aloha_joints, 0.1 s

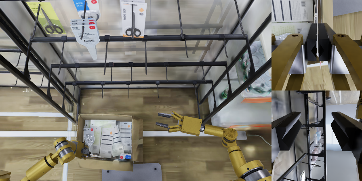R joints -113 64 102 -87 115 66 75, 369 -178 621, 30 93 -21, -95 32 3, 44. L joints 82 85 -50 -95 -16 93 44, 223 250 413, -5 -16 -99, -98 19 2, 2. Camera 68 -50 1909, 35 -1 -94, -5 -100 -1
[1.437, 1.477, -0.867, -1.666, -0.283, 1.622, 0.761, 0.02, -1.964, 1.110, 1.773, -1.518, 2.001, 1.156, 1.316, 0.48]

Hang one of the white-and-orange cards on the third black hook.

[1.416, 1.477, -0.880, -1.751, -0.297, 1.708, 0.742, 0.00, -1.963, 1.106, 1.772, -1.515, 1.998, 1.155, 1.317, 0.49]
